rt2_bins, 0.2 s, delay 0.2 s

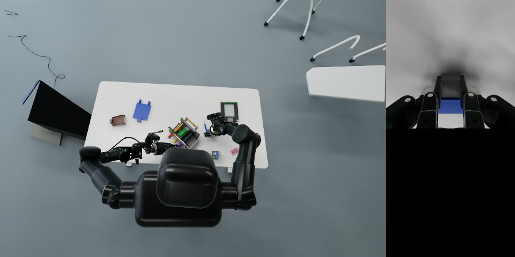R 383 -185 15, 5 1 -100, -27 96 0, 24. L 277 43 94, 21 -79 -58, -49 -60 63, 29. Camera 10 -45 1283, 31 0 -95, 2 -100 1

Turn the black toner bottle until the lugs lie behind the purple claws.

0 128 128 128 128 128 128 255 128 129 127 127 129 128 202
